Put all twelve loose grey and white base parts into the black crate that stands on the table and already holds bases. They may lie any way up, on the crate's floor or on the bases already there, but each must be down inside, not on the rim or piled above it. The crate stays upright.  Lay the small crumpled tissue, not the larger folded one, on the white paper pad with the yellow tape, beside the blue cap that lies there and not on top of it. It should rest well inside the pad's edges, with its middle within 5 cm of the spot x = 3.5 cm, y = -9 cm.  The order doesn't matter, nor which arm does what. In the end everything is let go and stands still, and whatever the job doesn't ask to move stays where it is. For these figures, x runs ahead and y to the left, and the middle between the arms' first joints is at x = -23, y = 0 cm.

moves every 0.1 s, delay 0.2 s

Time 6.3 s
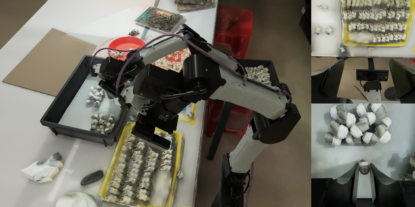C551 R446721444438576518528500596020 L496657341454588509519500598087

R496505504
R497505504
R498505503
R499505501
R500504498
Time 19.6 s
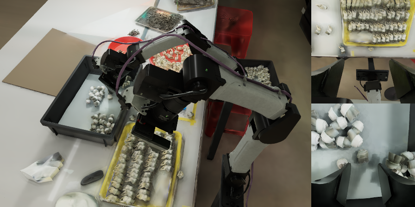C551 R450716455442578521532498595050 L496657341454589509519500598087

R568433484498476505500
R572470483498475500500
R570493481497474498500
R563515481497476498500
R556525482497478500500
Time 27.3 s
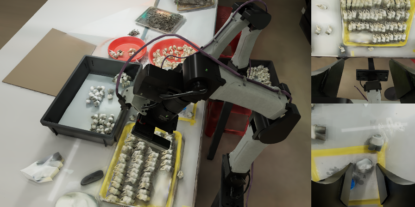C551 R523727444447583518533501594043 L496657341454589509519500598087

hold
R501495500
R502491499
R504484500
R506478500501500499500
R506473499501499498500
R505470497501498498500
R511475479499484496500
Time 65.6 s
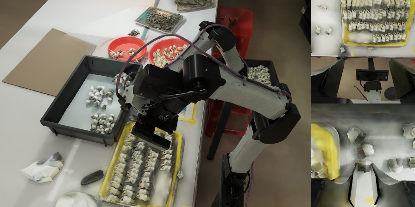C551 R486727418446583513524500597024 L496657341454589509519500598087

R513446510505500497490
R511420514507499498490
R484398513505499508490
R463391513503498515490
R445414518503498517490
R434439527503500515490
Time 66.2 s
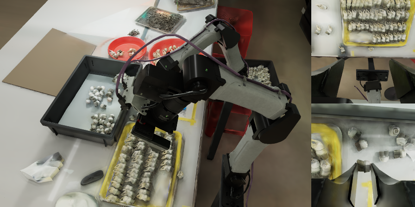C551 R483705418443581514522498598024 L496657341454589509519500598087

R425476532502501512490
R420509531502502508490
R426537525501501507490
R430544517499500509490
R449540508497499509490
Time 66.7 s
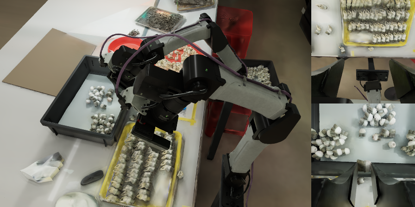C551 R454698430432571519526499597024 L496657341454589509519500598087

R459531502496499510490
R475519499496499508490
R486516498497499504490
R492511499498499502490
R494509499
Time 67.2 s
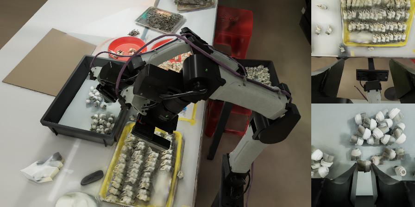C551 R444716434430569520527499596024 L496657341454589509519500598087

R495506499
R495504500
R495504500
R495504500
R496504500
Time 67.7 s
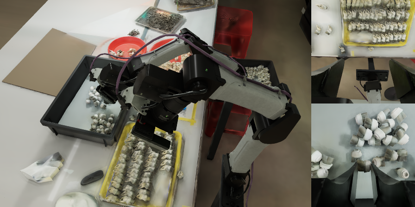C551 R443717434430568520527500596024 L496657341454589509519500598087

R497503500
hold
R499498499
R499497498
R499497499
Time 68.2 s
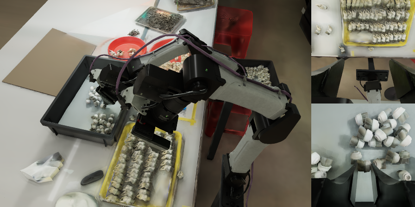C551 R443719434430569519527501596024 L496657341454589509519500598087

R499497499
R500498499
R499497499
R500498499
R500498499
R500498499
R500498500
R500498499
R500498499
R500498500
R499498500
R500498499
R500498500
R500498500500500500514
R500498500500500500511
R500498500500500500507
R500498500
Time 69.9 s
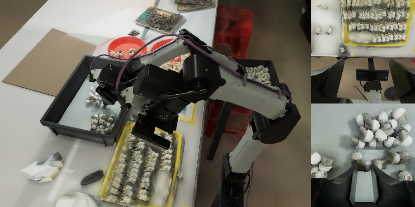C551 R443719434430569519526501596035 L496657341454589509519500598087

R500498500
hold
R501490500
R503481500500500499500
R518461500500500497500
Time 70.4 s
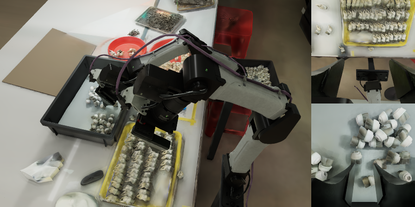C551 R443719434430569519526501596034 L496657341454589509519500598087

R533443500499501495500
R554432499498500494500
R566422496496500496500
R578439491495500495500
R582463488494499492500
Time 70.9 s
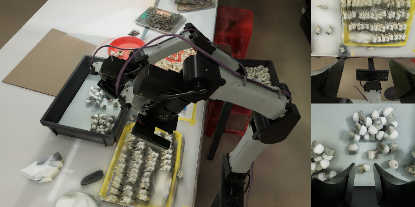C551 R455699435432571518526501596034 L496657341454589509519500598087

R577503488494499488500
R569529490494499487500
R556549493495499488500
R544554494496500492500
R533544496497500495500
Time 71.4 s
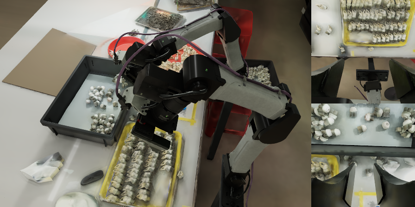C551 R479700432440579514524501597034 L496657341454589509519500598087

R529533498499500497500
R516511497
R508497497497501502500
R501488496497501504500
R502488497497501504500
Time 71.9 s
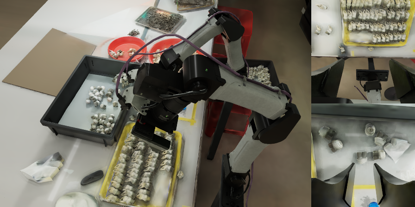C551 R490717433449584515523497597034 L496657341454589509519500598087

R503489497497501503500
R504490498497501502500
R504493498
R504498499
R504503499
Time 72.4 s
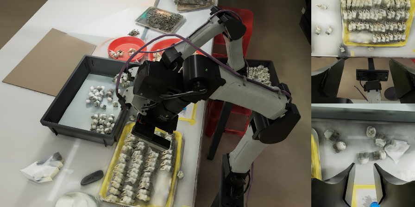C551 R489713432445583513524501597034 L496657341454589509519500598087

R504504499
R502503500
R501502500
hold
hold
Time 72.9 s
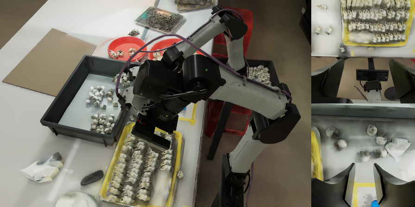C551 R490714432446583512524501597034 L496657341454589509519500598087

R494506498500496502500
R489512496500492504500
R489520497500492503500
R489526499500493502500
R492529502501496501500
R495533504502497498500
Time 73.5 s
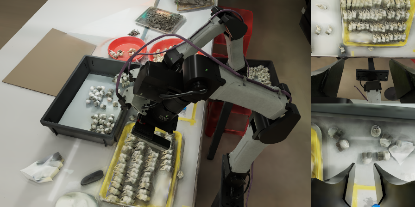C551 R489716430443582508519504598034 L496657341454589509519500598087

R498532506503499496500
R499527507503499496500
R499521507503500497500
R499517507502500497500
R499516507502500498500
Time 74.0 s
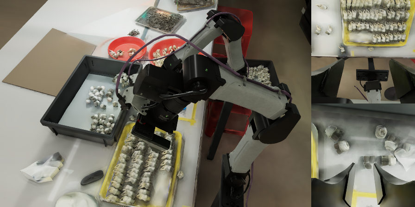C551 R489722430443582507517503598034 L496657341454589509519500598087

R499516507502500498500
R499516507503500497500
R498514507503500497500
R498512506502500498500
R497505504
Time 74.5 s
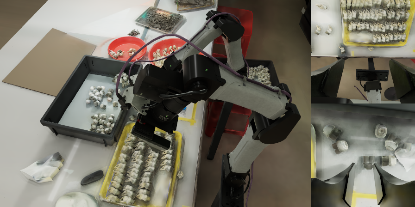C551 R490726431445583508517501598034 L496657341454589509519500598087

R496499501
R498498500
R498498499
hold
hold
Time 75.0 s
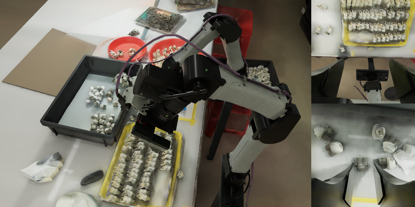C551 R489727432445583509517501599034 L496657341454589509519500598087

R499499500500500500479
R499499499500500500479
R499499500500500500488
R499499500500500500490
R499499499500500500490
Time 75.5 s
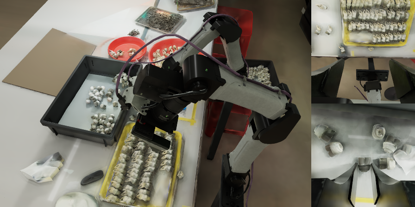C551 R489727432445583509517501599023 L496657341454589509519500598087

R499499500500500500490
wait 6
R507488502501500498490
R512475504502500496490
R515450508504501495490
R517427511506501496490
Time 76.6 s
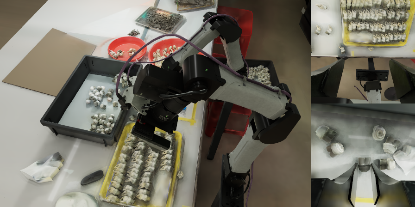C551 R489726432446584509517500599023 L496657341454589509519500598087

R496411513504501504490
R478407516504501511490
R458431525504503512490
R446455532504504511490
R435490536504505508490
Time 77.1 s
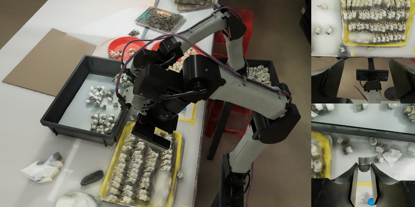C551 R480696433438578509517502599023 L496657341454589509519500598087

R430520536503505504490
R435544530502504503490
R438549523501503507490
R454544512499501508490
R464537504499500509490
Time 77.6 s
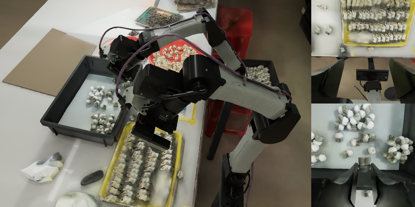C551 R454704448436574518526500597023 L496657341454589509519500598087

R479525499498499506490
R490521498499499503490
R496514498
R499511498
R500510499
